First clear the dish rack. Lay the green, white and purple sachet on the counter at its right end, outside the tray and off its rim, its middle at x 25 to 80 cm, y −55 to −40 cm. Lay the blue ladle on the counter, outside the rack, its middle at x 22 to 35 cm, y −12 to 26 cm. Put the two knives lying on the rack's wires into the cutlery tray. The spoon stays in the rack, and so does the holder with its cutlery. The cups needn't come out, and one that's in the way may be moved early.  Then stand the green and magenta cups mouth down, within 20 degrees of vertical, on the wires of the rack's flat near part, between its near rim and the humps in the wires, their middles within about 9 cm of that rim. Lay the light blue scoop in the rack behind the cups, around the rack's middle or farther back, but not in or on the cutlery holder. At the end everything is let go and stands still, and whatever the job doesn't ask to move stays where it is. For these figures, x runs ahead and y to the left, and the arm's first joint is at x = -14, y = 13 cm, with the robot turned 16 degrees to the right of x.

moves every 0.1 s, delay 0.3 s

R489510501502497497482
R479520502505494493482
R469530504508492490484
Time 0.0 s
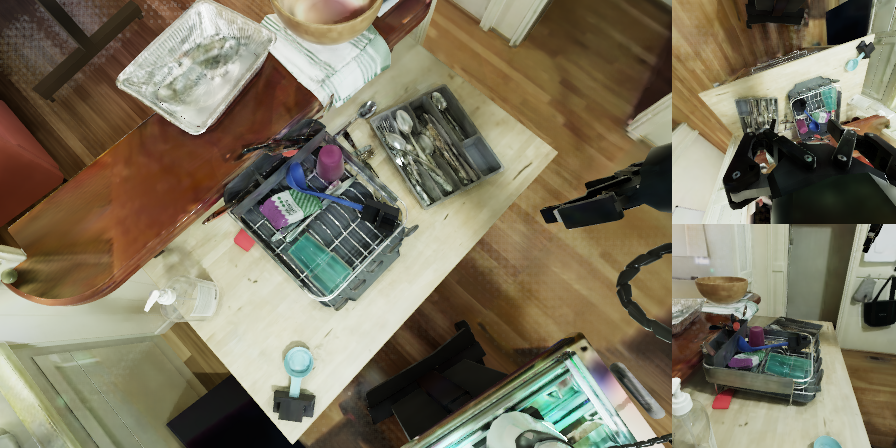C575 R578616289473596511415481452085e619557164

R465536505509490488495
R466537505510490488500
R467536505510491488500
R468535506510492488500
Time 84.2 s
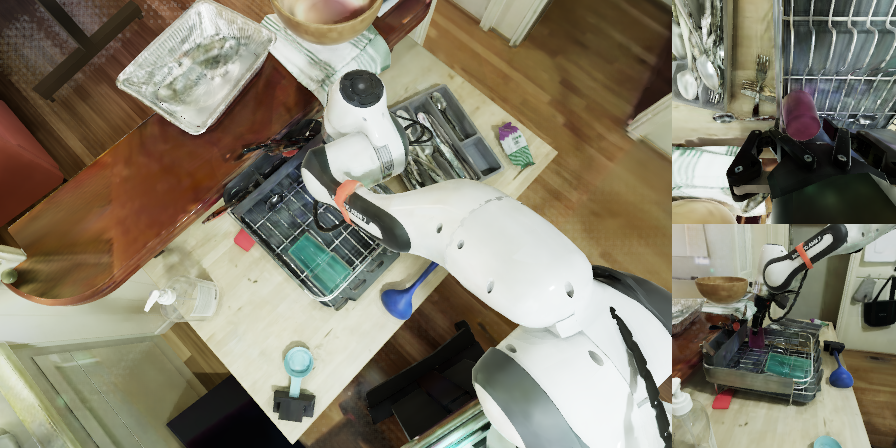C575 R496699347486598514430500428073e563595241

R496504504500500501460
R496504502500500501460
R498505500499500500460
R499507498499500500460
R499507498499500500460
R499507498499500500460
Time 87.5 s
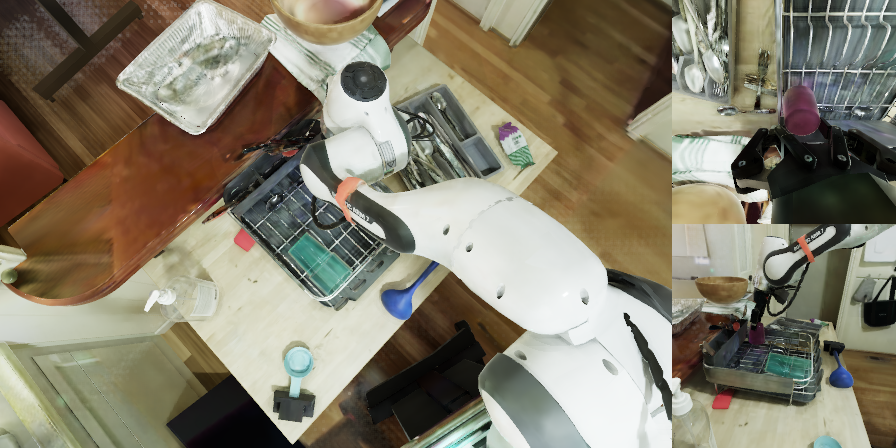C575 R497691346484597516430500429059e565590238

R537486449
R541490446
R536490453
R537489452
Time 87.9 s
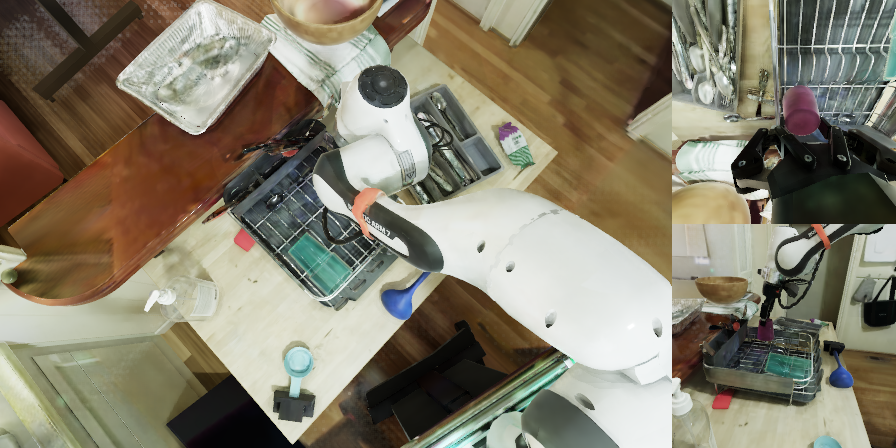C575 R503687337485598515429500429059e569580231

R538488450
R542489447
R536488454500497500490
R534498456500497500490
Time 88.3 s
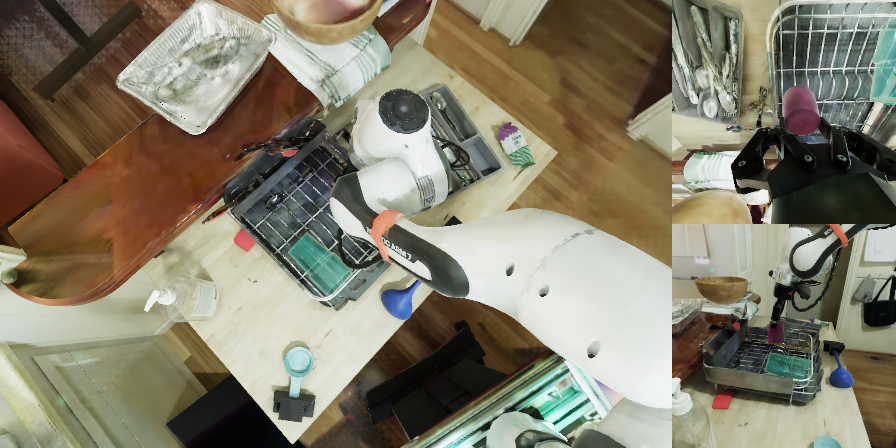C575 R510687328485598514428499430059e573573226

R531506460501497500490
R529512463501497500490
R526511468500497501490
R521509474500497501490
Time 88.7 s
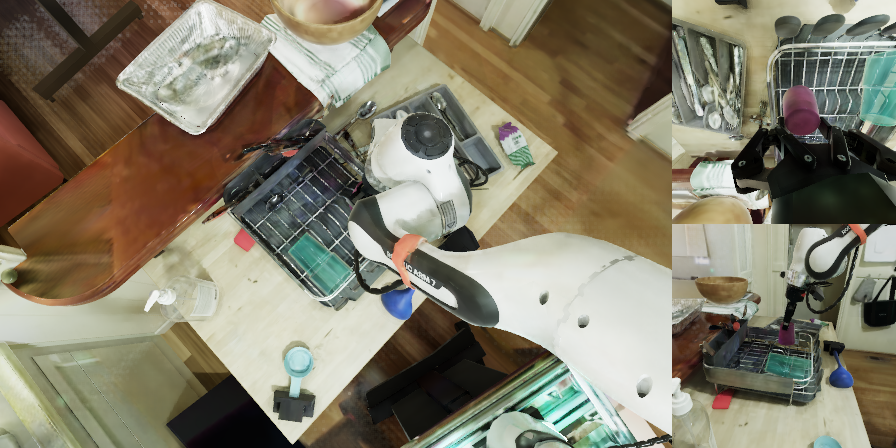C575 R518689318486598514428500430059e577568220

R517507479
R515505483
R513504486
R511501488
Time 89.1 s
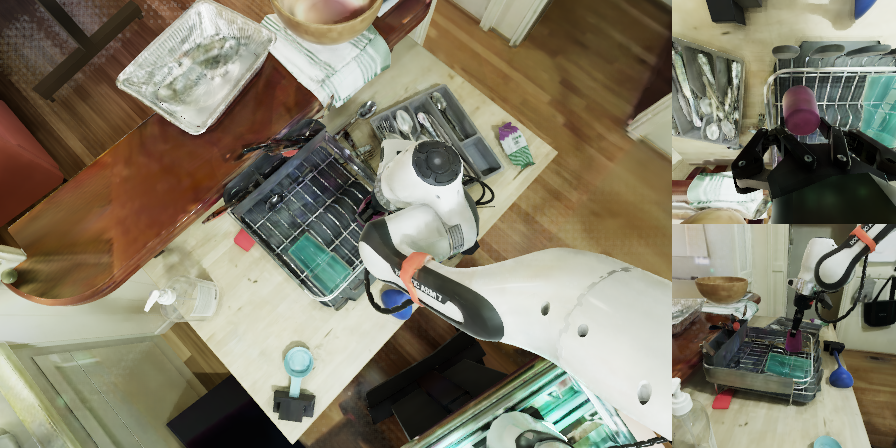C575 R522695313486598514429500430059e578567219

R510501490
R509501491
R509503491
R509505491
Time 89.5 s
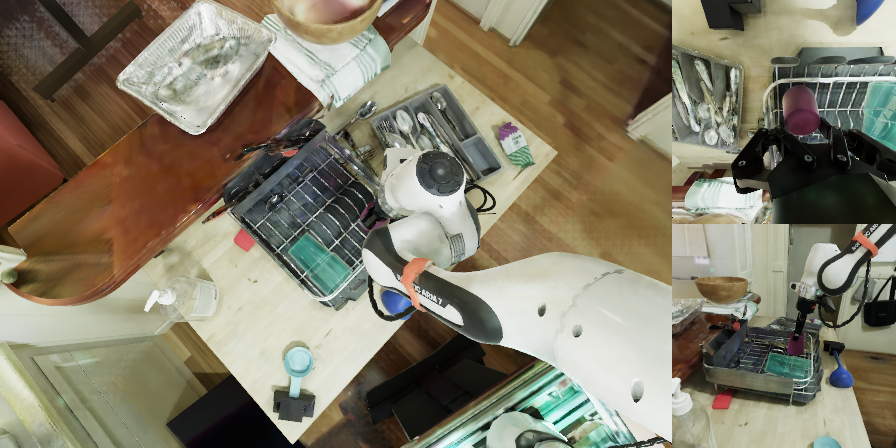C575 R524698311486598514429500430059e578567219

R508504492
R507501492
R507501492
R507501492
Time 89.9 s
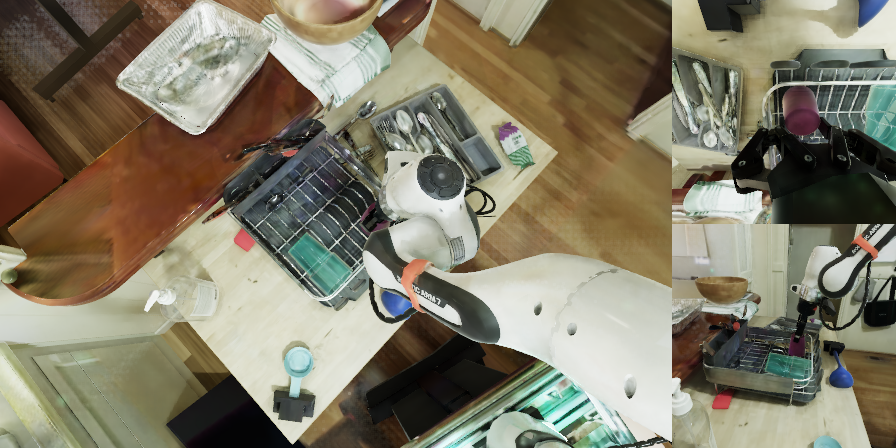C575 R524699311486598514429500430059e578567219

R507501492
R507501492
R507500491
R507500491
R507500492
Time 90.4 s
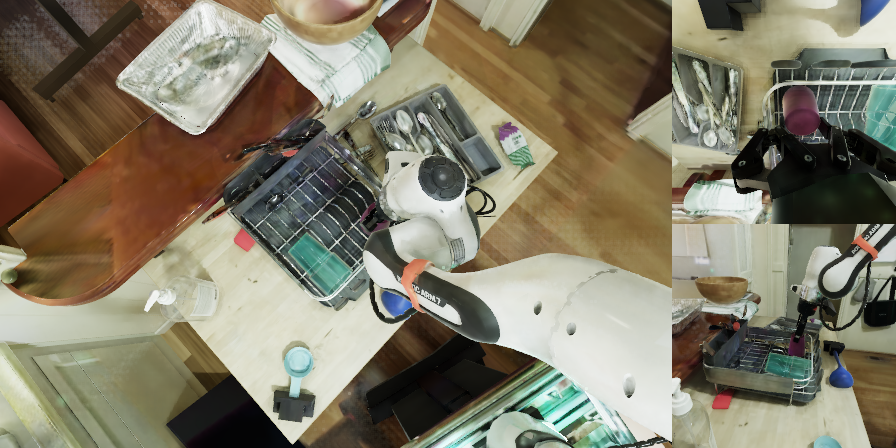C575 R524699311485598515430500429059e578567219

R505500492
R503500494
R501500496
R499500497
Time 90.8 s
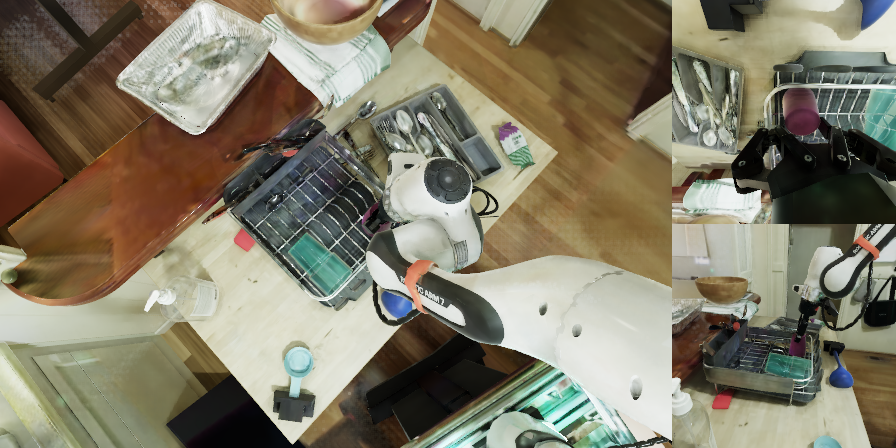C575 R526699310485598515430500428059e579566219

R499500499
hold
hold
hold
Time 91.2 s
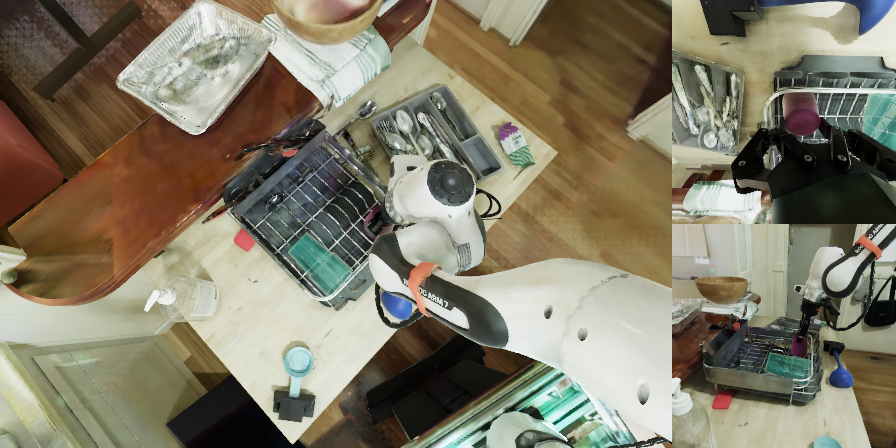C575 R526699309485598514430500428059e579566218

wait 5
R498500499500500500516
R498500499500500500516
R498500500500500500516
R498498503501501500509
R499496508
R499496508
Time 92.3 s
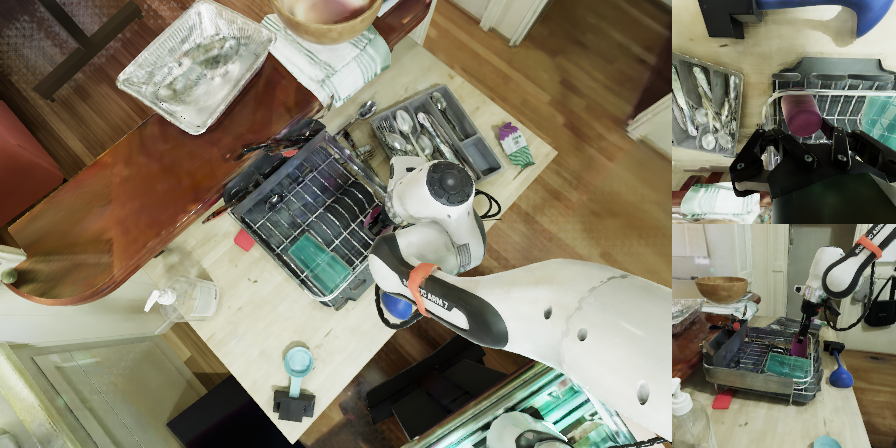C575 R526700307485598512431499428074e579566218

R499496508
R499496508
R500496507
R500498505
R500499503
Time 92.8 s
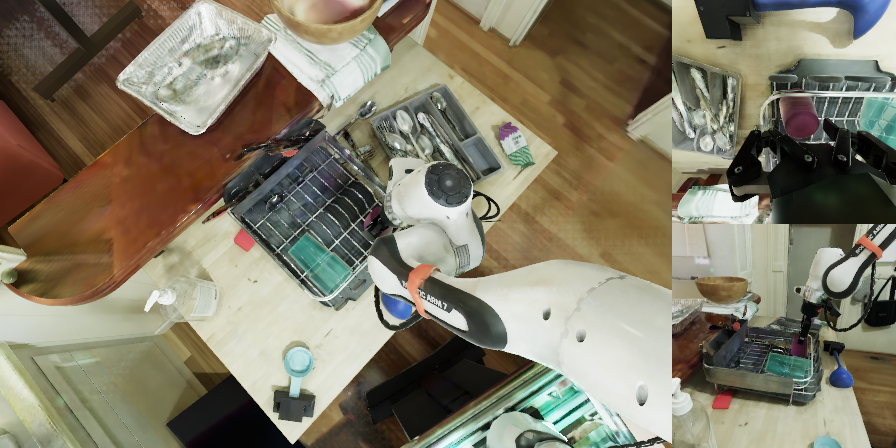C575 R526700308485598513430499428074e579566218

R502486499
R504471496
R497457491498499498500
R491448485495498495500
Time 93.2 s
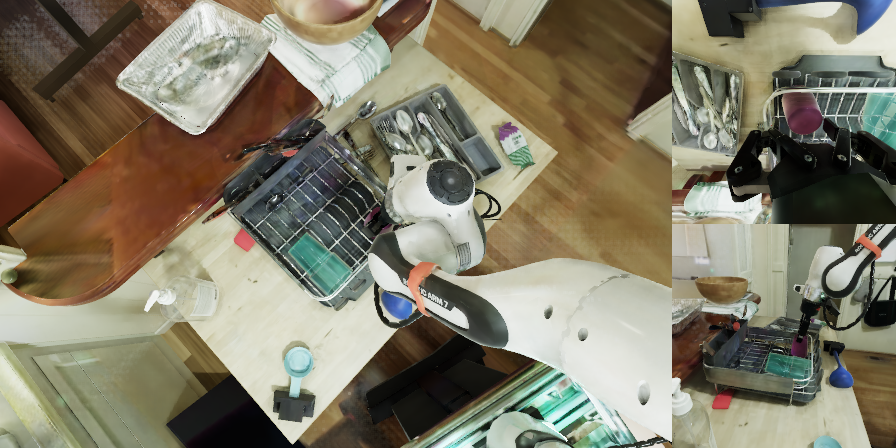C575 R526699309485598514430499429074e580565217

R478453481491498492510
R469461481489498489510
R465472484488498487508
R463481487488498486500
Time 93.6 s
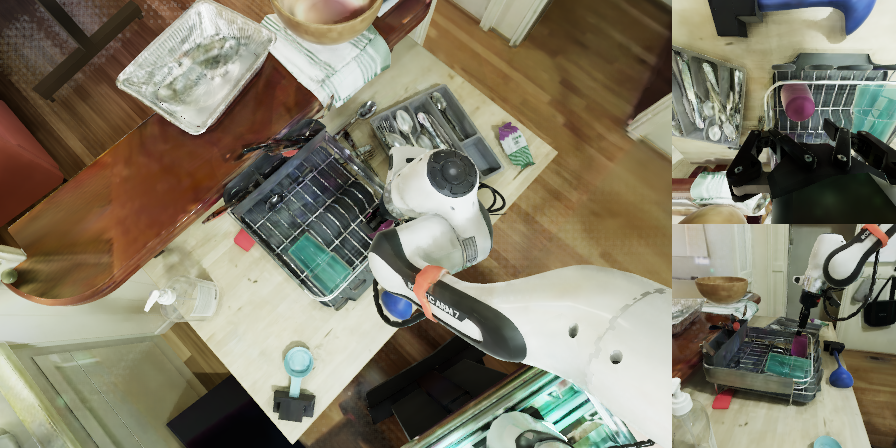C575 R523687308487598512430500428076e581563214

R461486491488498486500
R459490494488498485500
R456494495488498485500
R454497495488498486500
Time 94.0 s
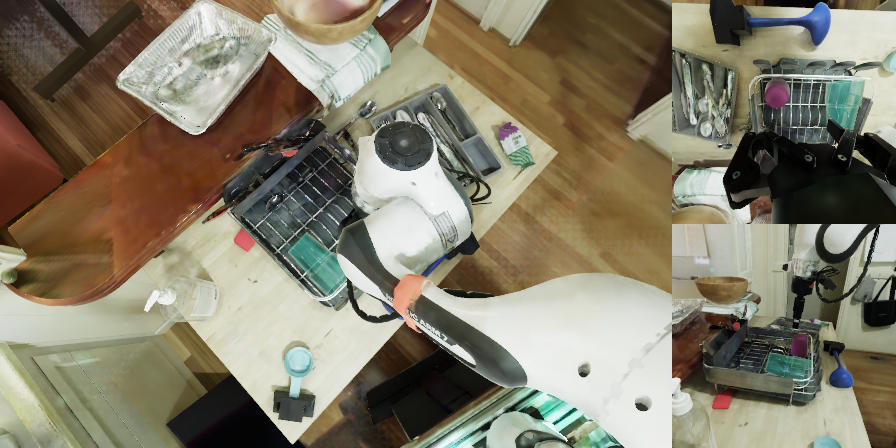C575 R512677301497600501432499427084e578564212

R455500496488499487500
R455505496489499488500
R454510495490499489500
R453513495491498489500
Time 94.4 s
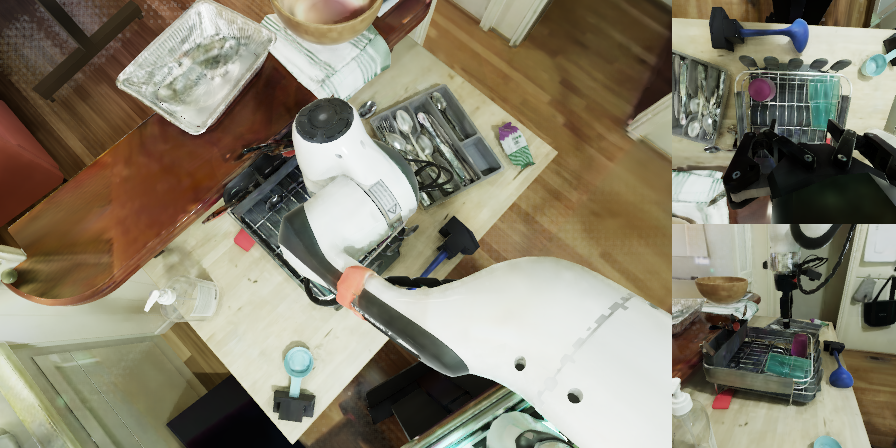C575 R499674297510599490433499426084e568571218

R457518494492498490500
R464521495493499492500
R472522496494499493500
R479519497495499494500
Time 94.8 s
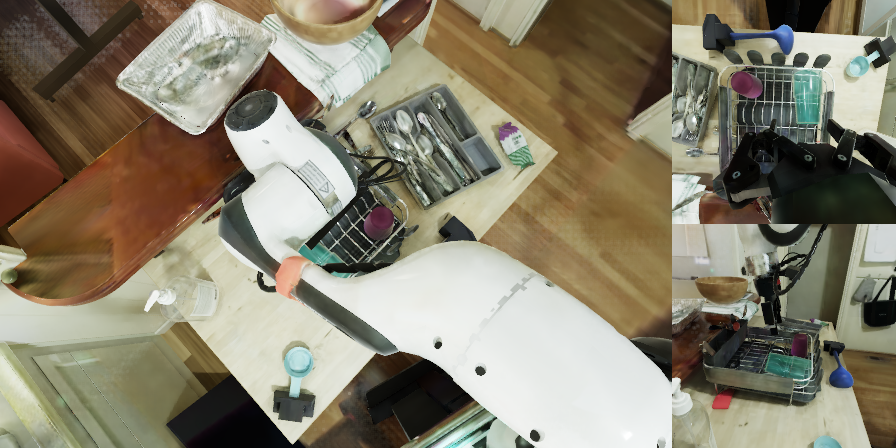C575 R486676294519597482433499425084e558582224

R486513499496500495500
R492511499497500497500
R498509499498500498500
R502509498
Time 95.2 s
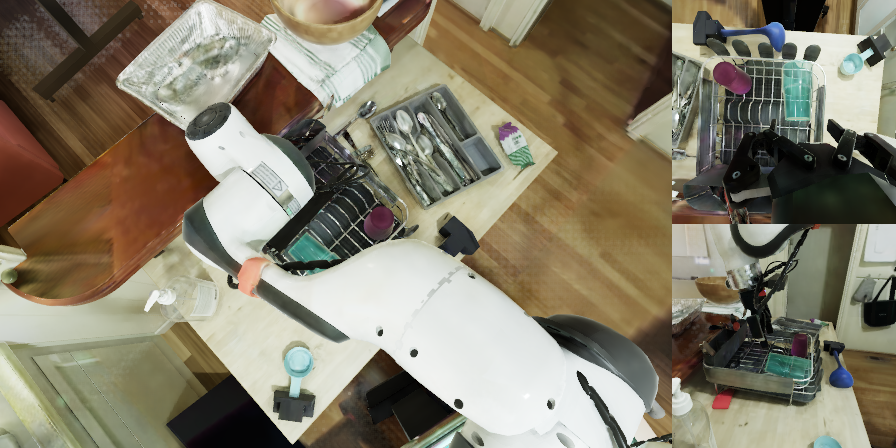C575 R479682292524595479434500425084e550592227

R504509497
R504510497
R504511496
R505512496
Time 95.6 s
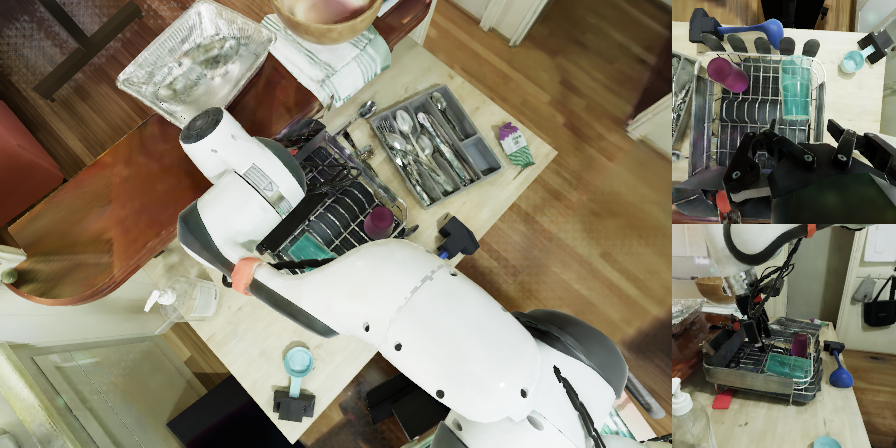C575 R478685292525594478434500425084e548596228

R504510497
R504508497
R503505497
R503504497
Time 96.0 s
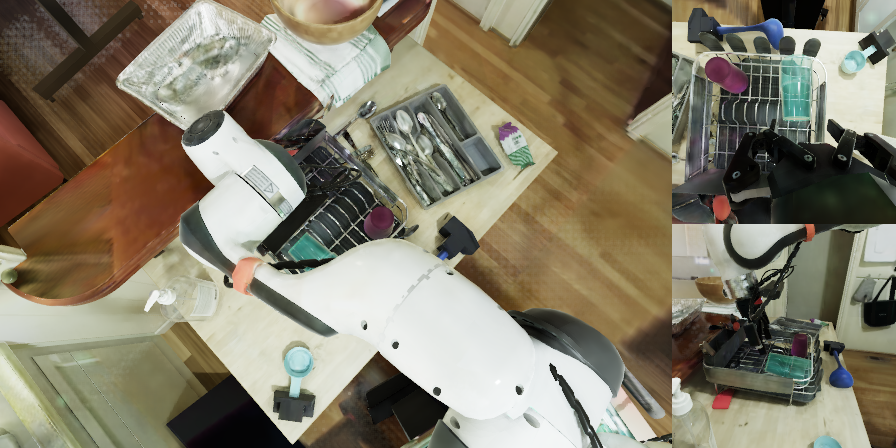C575 R478686291526594478434500425084e548597229

R503504497
R503504497
R503504498
R503502498
R502500499
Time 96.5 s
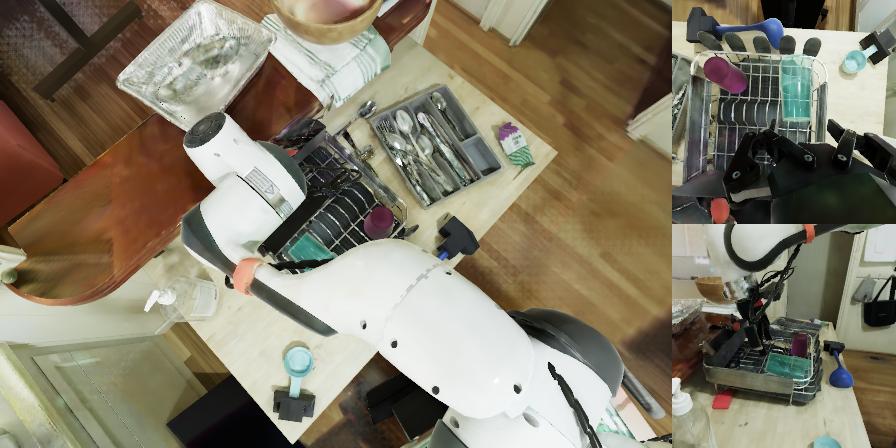C575 R478687291526594478434500425084e548597229

R502498500
R501497500
R501497500
R501497499
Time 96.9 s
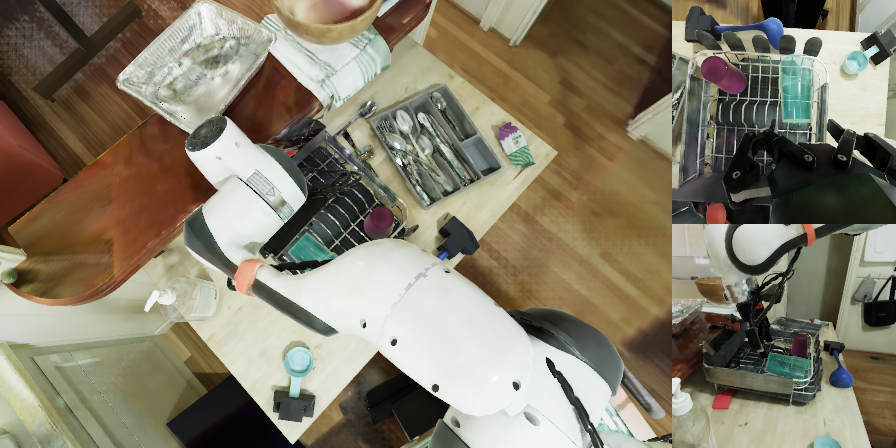C575 R479689291526594477434500425084e548597229

R501498499
hold
hold
hold
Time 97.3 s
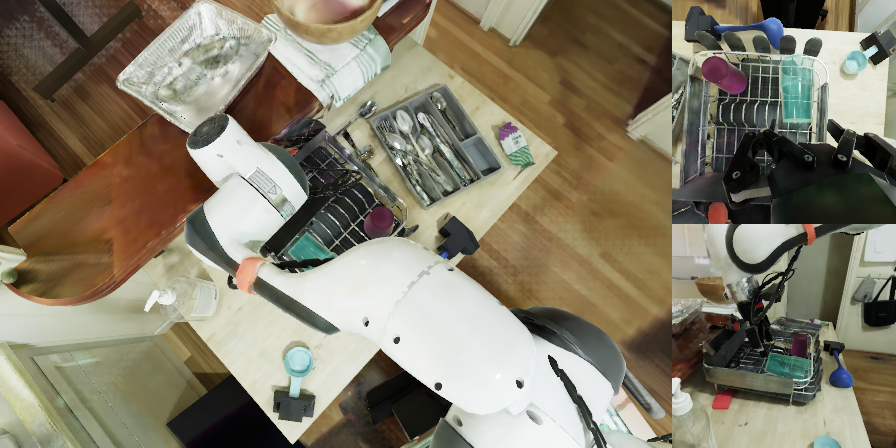C575 R479688291526594477434500425084e549596229

hold
hold
hold
hold
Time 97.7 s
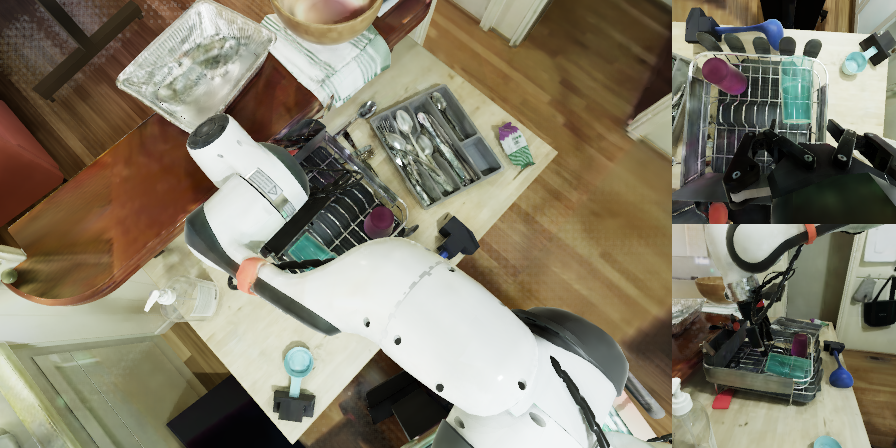C575 R479688291526594477434500425084e549596229

R502510498
R505519495
R508526493
R509527492500499500500
R509523492
R508517493
R507512494
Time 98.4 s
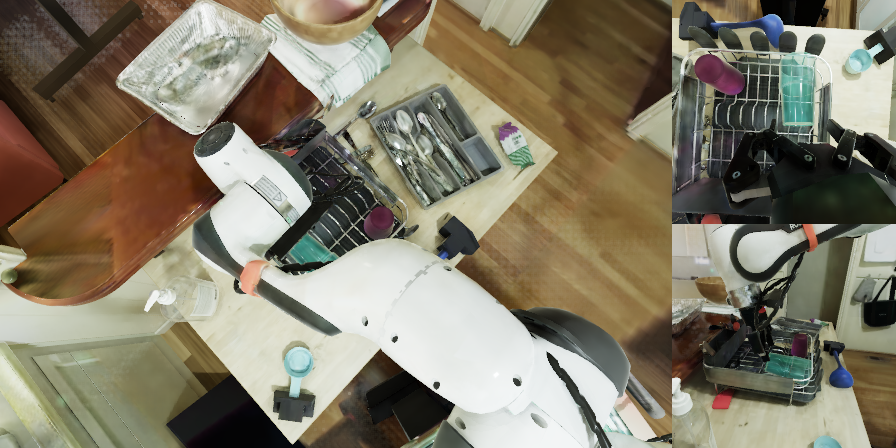C575 R480694290526594477434500425084e549595229

R505509495
R504508496
R503507497
R503507497
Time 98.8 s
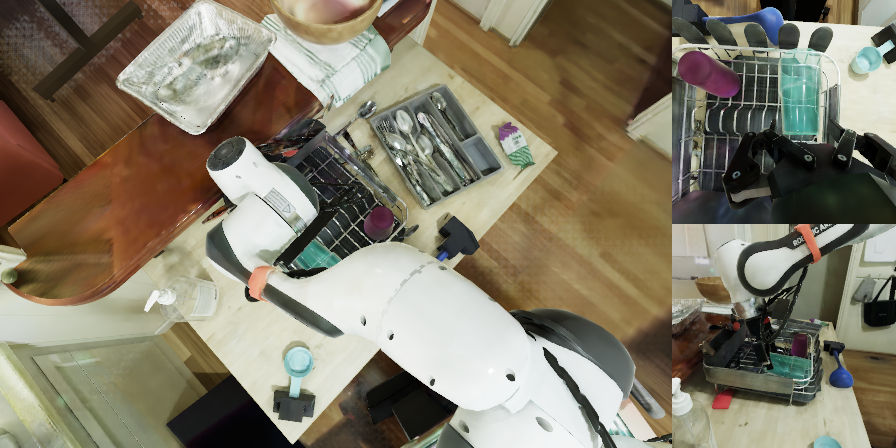C575 R482700288526594477434500425084e549595228

R503507498
R502505498
R502503499
hold
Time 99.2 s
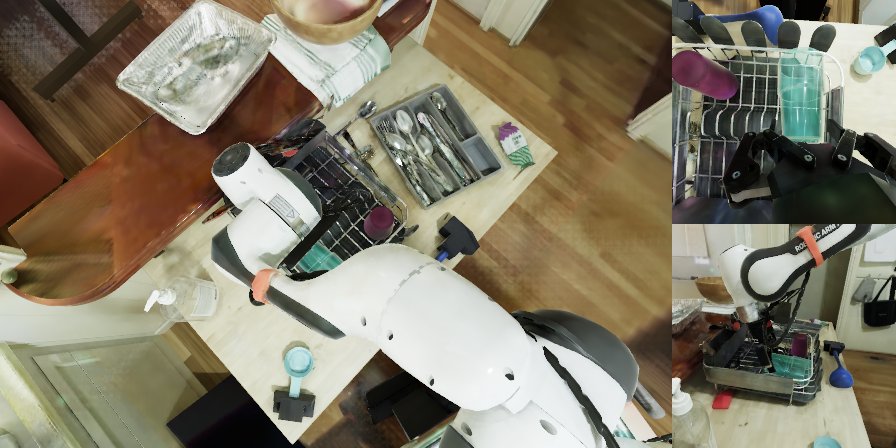C575 R483702287526594477434500425084e549594228

hold
hold
hold
hold
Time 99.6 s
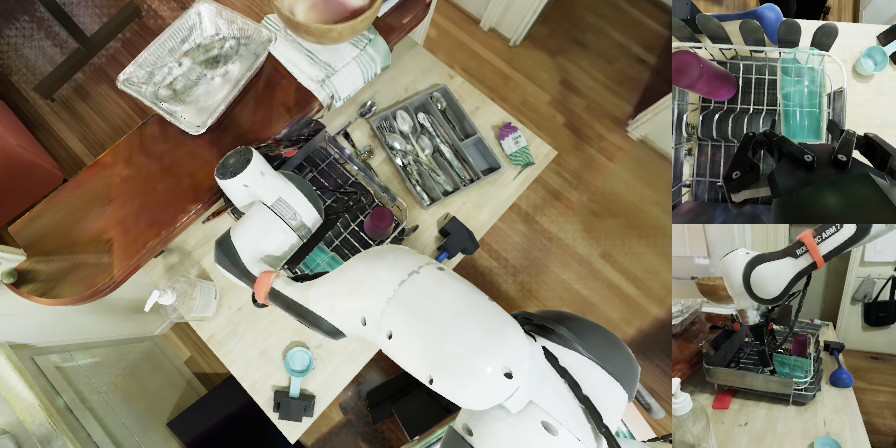C575 R484703286526594477434500425084e550594228

R500500501500498500460
R500500501500498500460
R500500500499498500460
R499500500499499500460
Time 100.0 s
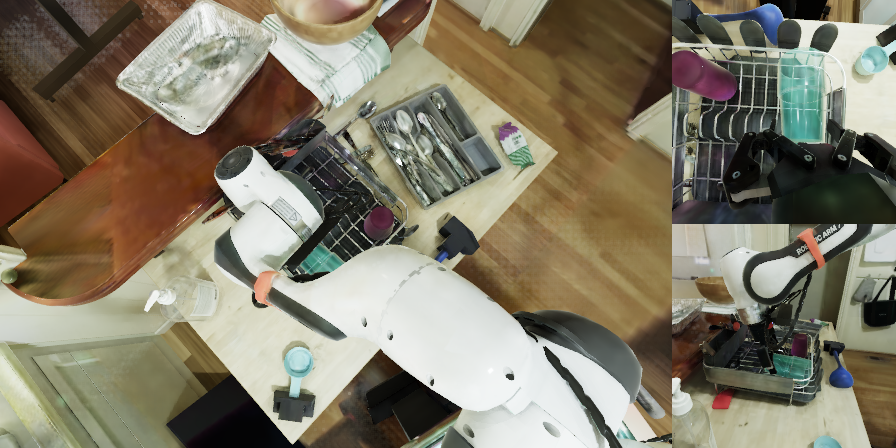C575 R484703287526594477434500425081e550594228

R499500500499499500460
R499500500500500500460
R500500500500500500460
hold
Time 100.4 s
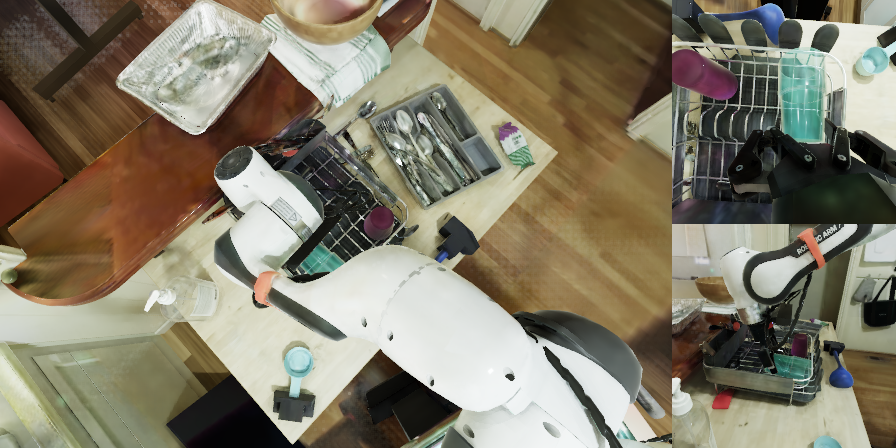C575 R484703287526594478435500424070e550593228

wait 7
R499486501
R498473502
R498458502
R499448502
R500449502506504503490
R501455502512507506490
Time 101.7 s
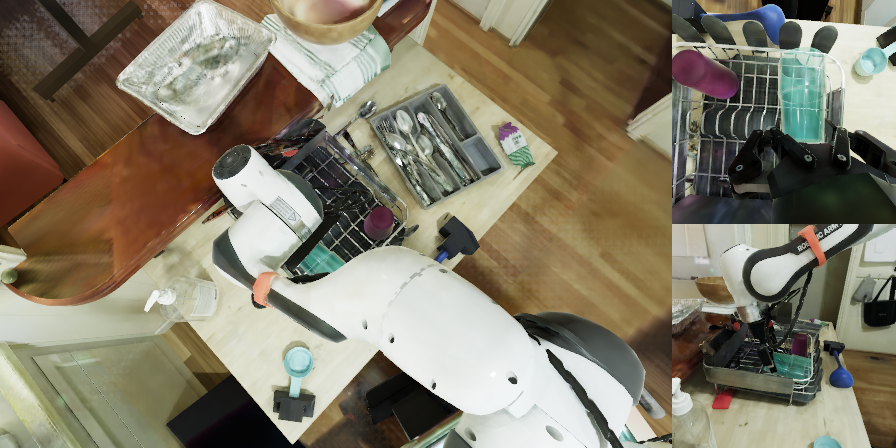C575 R483700287525594478435500424070e550592227

R504461500516510508490
R508464497519512509490
R513467494521513509490
R517468492521513509490
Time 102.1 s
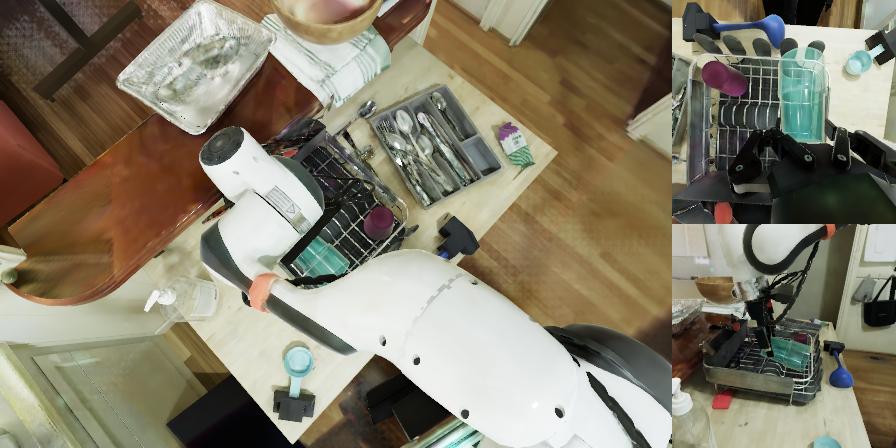C575 R481686289521597484433502425070e553585224

R519475490521514509490
R520480490521514510490
R519487490521513511490
R518491490521513511490
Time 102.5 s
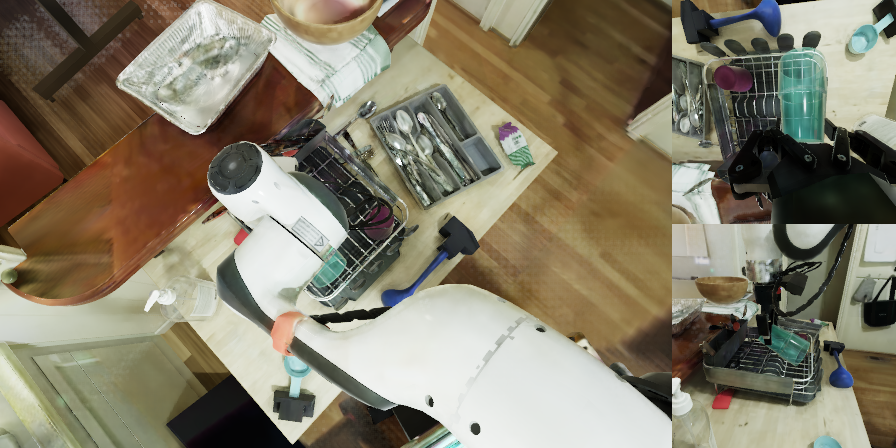C575 R482676290509600504424509435070e562572213

R517493490521513511490
R516493490521513512490
R515493490521513512490
R514493490521512513490
